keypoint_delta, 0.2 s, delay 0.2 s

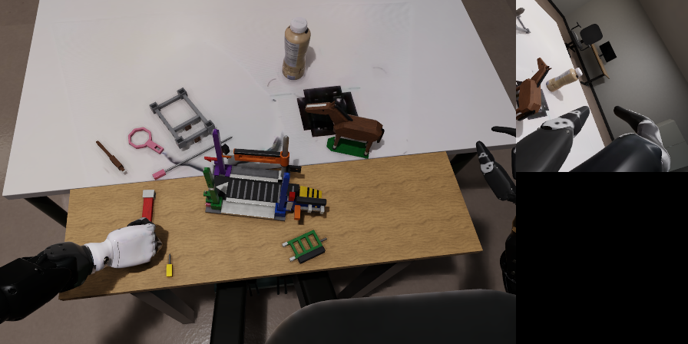R 379 554 341, -59 2 80, 35 -89 28, 26, tips -1 92 171, -1 139 178, -14 100 120, -32 100 120, -50 102 118. L -258 855 259, -14 84 52, 99 11 9, 41, tips -1 94 166, -5 149 175, 7 102 116, 26 106 115, 44 111 111. Camera 872, 0 90 45, 100 0 0

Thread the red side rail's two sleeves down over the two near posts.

R500500500498504499502496501t500500500i500500500r500500500 L504507499494497504503498504t500500500i500500500
